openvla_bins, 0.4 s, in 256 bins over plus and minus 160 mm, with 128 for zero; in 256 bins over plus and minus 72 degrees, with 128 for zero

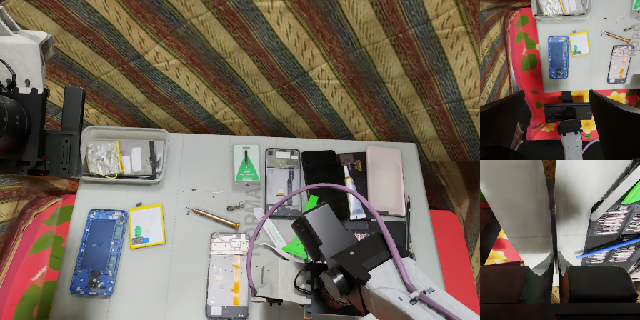R 174 233 731, -3 43 90, 6 -90 43, 5. L -247 5 543, 2 6 100, 100 6 -2, 87. Camera 784, 1 -46 -89

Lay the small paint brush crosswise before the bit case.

129 128 128 127 129 128 0 128 128 128 128 128 128 255
